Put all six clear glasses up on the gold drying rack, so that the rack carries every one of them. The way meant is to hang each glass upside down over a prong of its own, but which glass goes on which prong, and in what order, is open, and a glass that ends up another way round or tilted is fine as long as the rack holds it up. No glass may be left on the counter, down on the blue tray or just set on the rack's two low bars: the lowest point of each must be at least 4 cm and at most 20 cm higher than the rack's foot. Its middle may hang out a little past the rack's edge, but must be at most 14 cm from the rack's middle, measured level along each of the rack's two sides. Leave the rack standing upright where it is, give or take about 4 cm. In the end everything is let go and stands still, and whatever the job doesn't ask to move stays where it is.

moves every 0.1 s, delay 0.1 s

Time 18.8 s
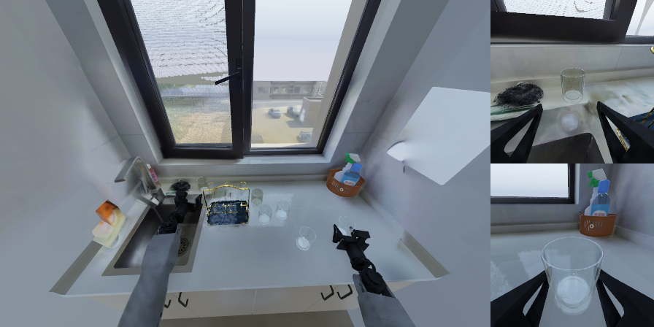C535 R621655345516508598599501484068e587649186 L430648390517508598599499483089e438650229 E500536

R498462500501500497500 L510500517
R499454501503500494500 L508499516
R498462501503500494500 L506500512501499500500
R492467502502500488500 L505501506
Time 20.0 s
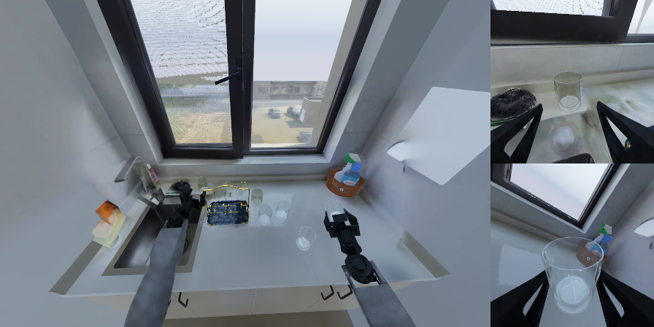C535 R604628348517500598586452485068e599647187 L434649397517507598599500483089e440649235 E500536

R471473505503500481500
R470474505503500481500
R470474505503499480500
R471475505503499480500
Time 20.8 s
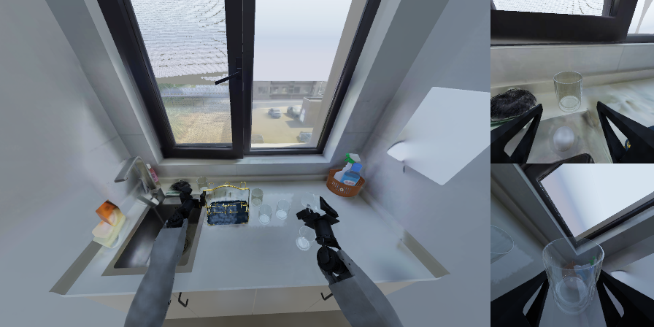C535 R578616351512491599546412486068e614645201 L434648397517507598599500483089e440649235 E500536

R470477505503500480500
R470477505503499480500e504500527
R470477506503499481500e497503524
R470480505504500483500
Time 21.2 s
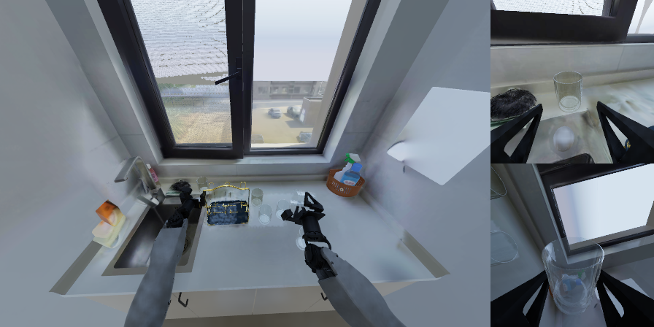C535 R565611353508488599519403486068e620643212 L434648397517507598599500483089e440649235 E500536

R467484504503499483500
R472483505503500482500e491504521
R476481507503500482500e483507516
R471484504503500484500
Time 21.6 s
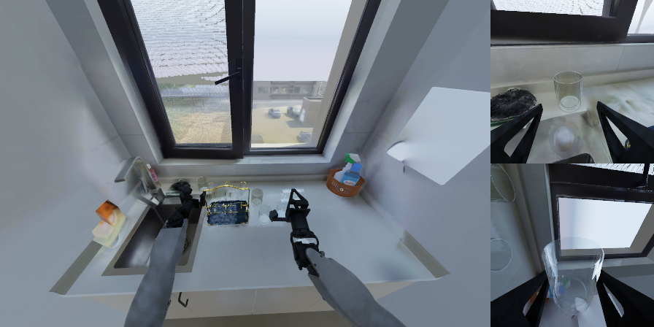C535 R553607354504485599493401485068e619643221 L434648397517507598599500483089e440649235 E500536

R465488503502499483500
R468486505503500482500e480507518
R470483507503500481500e476508516
R466487504502500483500
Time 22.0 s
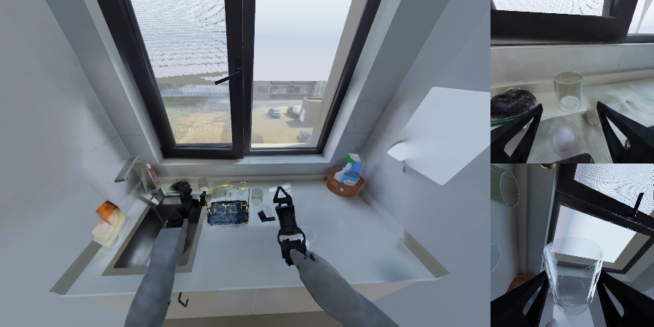C535 R541604355499484599468407485068e613645227 L434648397517507598599500483089e440649235 E500536

R462489503502498482500
R467487505503499482500
R469486506503500481500
R466489505502500481500
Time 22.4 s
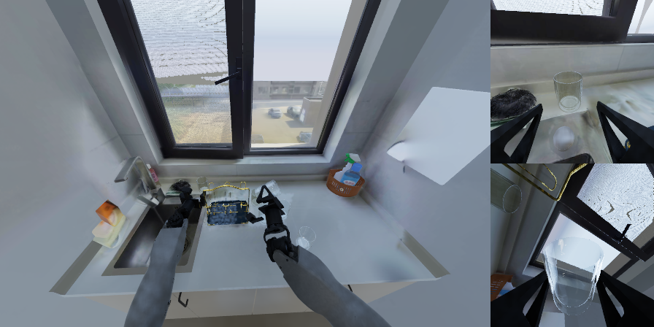C535 R526603356494485599444418484068e607647235 L434648397517507598599500483089e440649235 E500536

R463489504502499482500
R465490504502500482500
R466490505503500482500e498488541
R466491505503499482500e502483547
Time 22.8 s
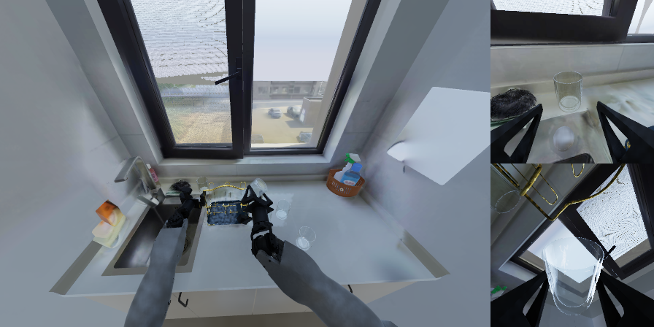C535 R512603356489487599425436484068e602645244 L434648397517507598599500483089e440649235 E500536

R465490506503499479500e501480550
R468490508503500478500
R467490508503500480500
R465494505503500482500e493475549
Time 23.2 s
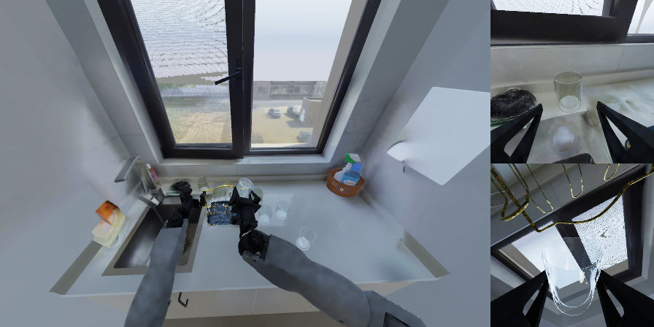C535 R499603358485491598410460482068e601640260 L434648397517507598599500483089e440649235 E500536

R465496503503499483500e494473549
R479493505503500488500e499475541
R484493508503501489500e497477535
R485495506503500490500
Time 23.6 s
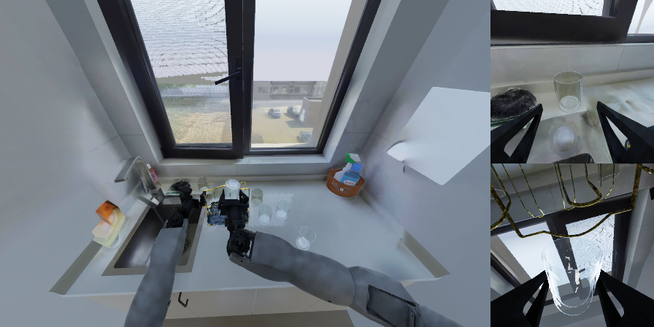C535 R489606357482493598405477481068e600633272 L434648397517507598599500483089e440649235 E500536

R485498504502500491500
R486499502501500493500e496481525
R490498501501500496500e500476528
R494493504502500496500e503474528
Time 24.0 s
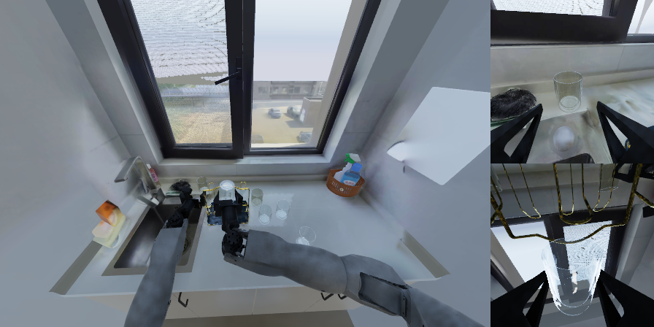C535 R483608358482495598402490481068e598628280 L434648397517507598599500483089e440649235 E500536

R499490507504501496500
R498495505503500496500
R497502502501500496500e501480519
R496505500501500496500e501475523
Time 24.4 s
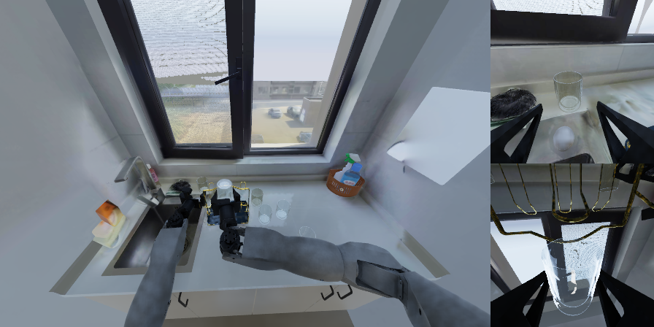C535 R481609358480495598402496480068e598621288 L434648397517507598599500483089e440649235 E500536

R498495504502501497500e501473524
R501485508503501500500
R501488505
R501496501
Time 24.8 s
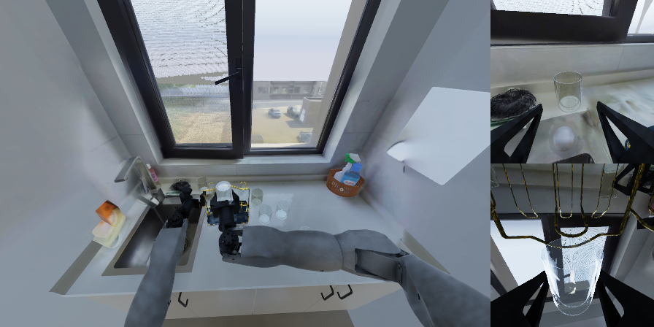C535 R480610359481496598402500481068e599614294 L434648397517507598599500483089e440649235 E500536

R500497500
R499497499
R499497500
R500497500
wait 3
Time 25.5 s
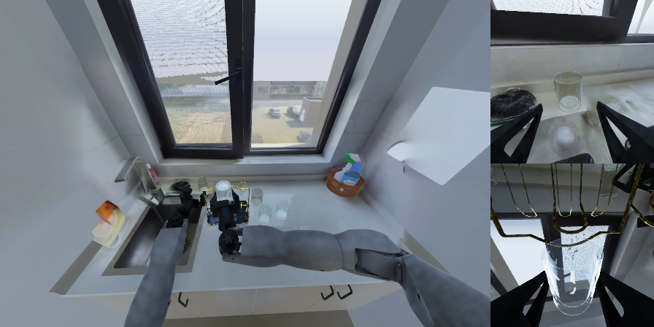C535 R480609359480495598402500480068e599614294 L434648397517507598599500483089e440649235 E500536

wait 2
R501515500501500499500 L498504503
R503530500 L496506507499499500500
R503531499e501495504 L496505506
R502536499e499495505 L500504518
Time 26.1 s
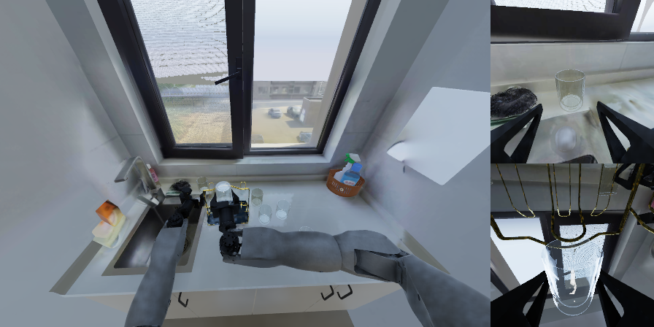C535 R480614359480493598402499480068e599614294 L432650398516507598599500484089e440649237 E500536

R501526502 L504506527
R502517507 L505506530
R500515502 L504500518
R499516499e496498503 L502499514
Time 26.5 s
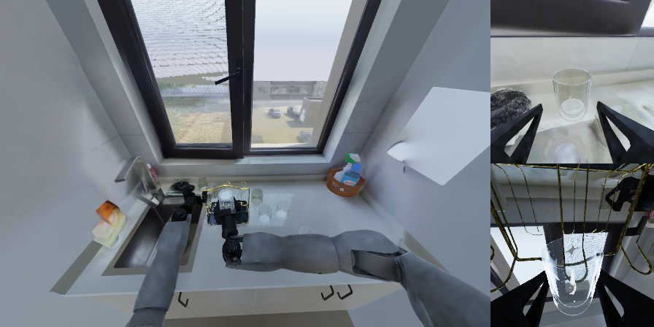C535 R482624360481494598402501481068e599614294 L434653407516508598599500484089e441647245 E500536

R498516498e496498503 L502503514
R499515500 L501506514
R501509504 L503502513
R501509502 L503499510
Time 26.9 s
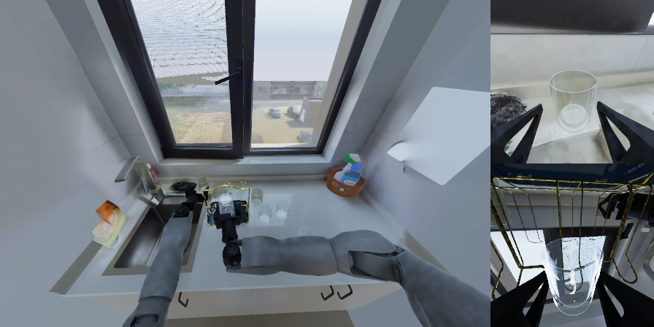C535 R481629358480495598402500480068e598614294 L434654411515508598599500485089e442646249 E500536

R500510499 L502499509
R499511499 L502502508
R498510499 L502503508
R499510499 L502501508
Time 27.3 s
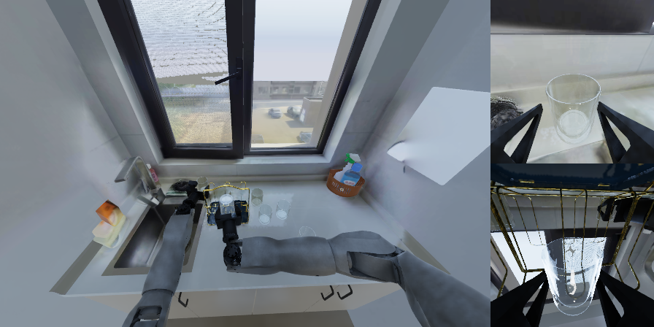C535 R482631359481494598402500481068e598615293 L434654414515508599599500485089e443645253 E500536

R499507499 L501500505
R500505499 L501499502
R499504499
R499503499
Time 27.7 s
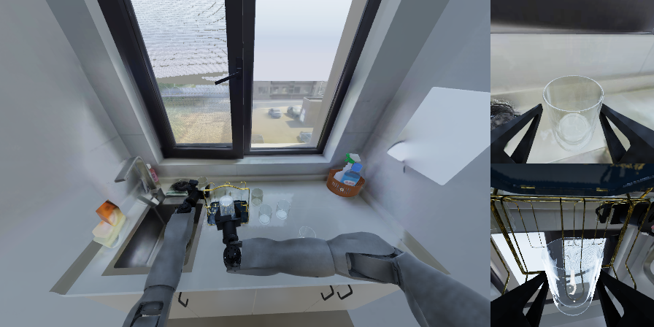C535 R481633359480494598402500480068e598616293 L435654416515507599599500485089e443644255 E500536

R499503499
R500502499
hold
hold
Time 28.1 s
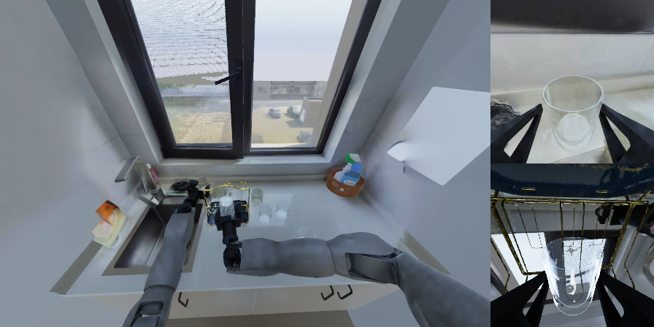C535 R481634359480494598402501480068e597616293 L435654416515507599599500485089e443644255 E500536

hold
R500501500501501500518 L500501500500500500494
R500501500501500500518 L500500500500500500494
R500502500499500500512 L500500500500500500488
R501503501 L500500500500500500488
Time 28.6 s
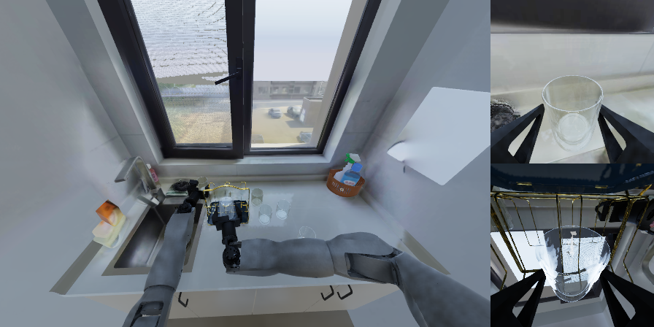C535 R480633358480493598402500480084e597616293 L435654416515507599599500485081e443644255 E500536

L500501500500500500488
L499501500500500500488
L499500500500500500488
L499500500500500500488
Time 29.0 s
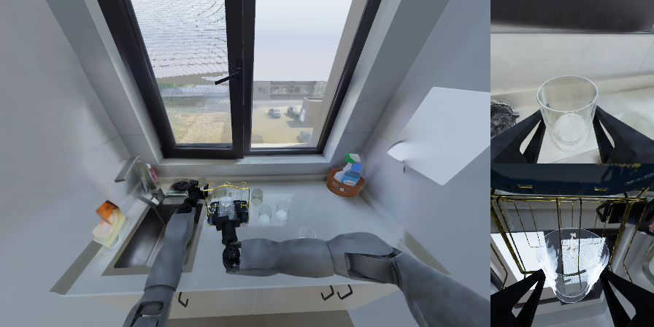C535 R481633358480493598402500480084e597616293 L435654416516507598599500484066e444644255 E500536

L499500500500500500494
L499501500500500500494
R503499489 L499488500500500500494
R505498477 L499475500500500500504
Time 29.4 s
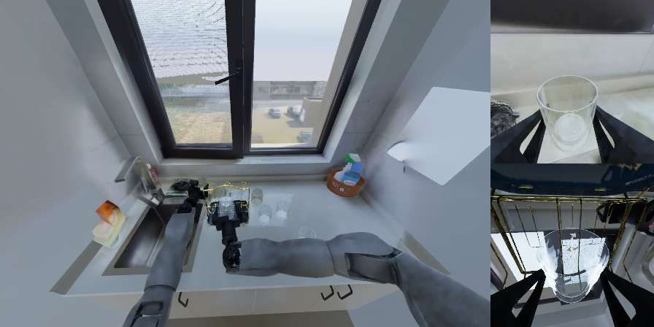C535 R481633358480494598402500480084e597616293 L435654416516508598599500484066e443644255 E500536

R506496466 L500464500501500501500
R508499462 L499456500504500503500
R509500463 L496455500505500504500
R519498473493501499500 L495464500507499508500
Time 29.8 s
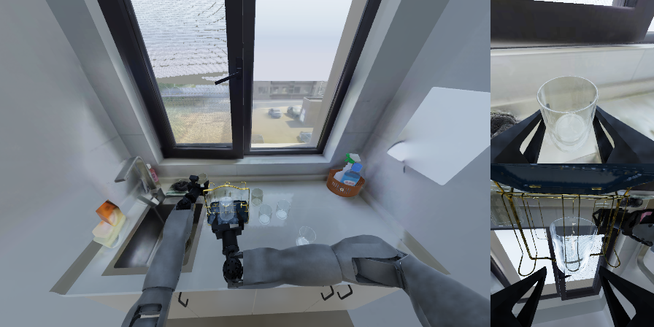C535 R483631348481493598402500481084e600617291 L437646416516509598599501483065e443644255 E500536

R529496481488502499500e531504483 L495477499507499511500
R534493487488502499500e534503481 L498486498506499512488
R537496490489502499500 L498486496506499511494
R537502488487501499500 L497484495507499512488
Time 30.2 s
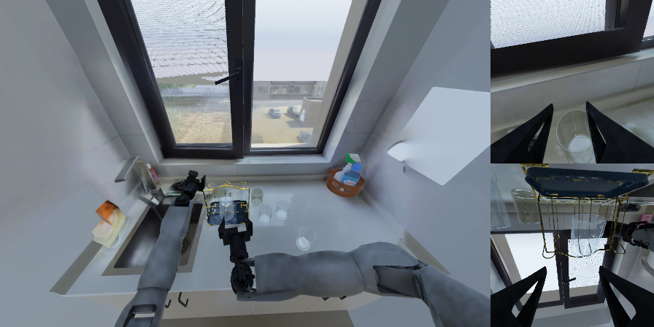C535 R493629340483507598402500483084e610618286 L435634416514501599598517486051e439643254 E500536

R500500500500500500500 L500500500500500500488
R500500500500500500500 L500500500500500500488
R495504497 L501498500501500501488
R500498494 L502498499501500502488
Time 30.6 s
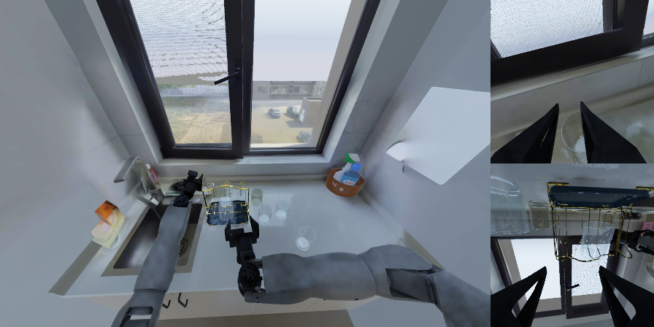C535 R498630339484513598401500484084e615617284 L434632416513499599597522487035e437643253 E500536

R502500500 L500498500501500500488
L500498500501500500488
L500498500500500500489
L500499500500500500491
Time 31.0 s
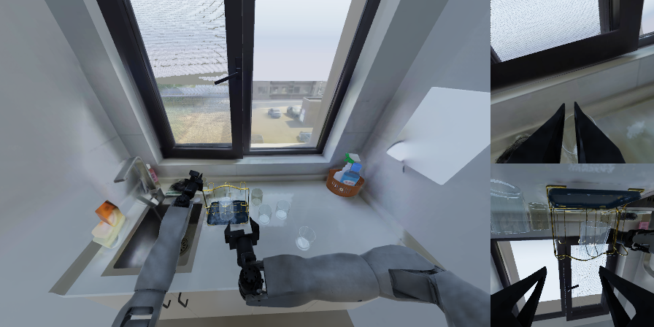C535 R498629337483515597402499483084e616617283 L435632416514498599596524487013e437643253 E500536

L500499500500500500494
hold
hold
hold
